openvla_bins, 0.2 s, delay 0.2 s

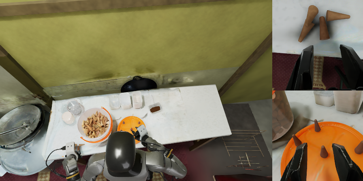R -11 258 1013, -61 -32 72, 77 -44 45, 31. L -385 403 1002, -12 5 99, 97 -21 13, 31. Camera 1114, 0 -52 -86

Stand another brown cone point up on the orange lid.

128 128 128 128 128 128 97 127 128 132 128 128 128 94
